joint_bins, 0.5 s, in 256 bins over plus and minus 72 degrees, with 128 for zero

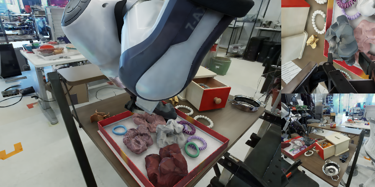R joints 53 51 -32 -104 -25 137 40, 599 121 82, 16 -65 -74, -12 74 -67, 50. Camera 278 428 336, 69 -55 -46, -61 -79 4

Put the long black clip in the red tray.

132 119 127 125 128 123 128 145
